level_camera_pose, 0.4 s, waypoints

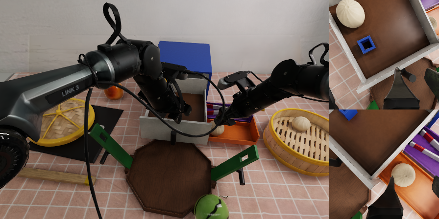R 186 408 419, -34 87 36, 81 7 58, 62. L 22 368 382, 30 92 26, 81 -11 -57, 43. Camera 510, 1 67 74, 100 -1 0
R547602355466587536581507558062 L506592346530592526581489443043

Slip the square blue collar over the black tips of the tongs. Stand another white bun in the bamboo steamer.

R546601355466587536581507558063 L499593362510591541598499480042
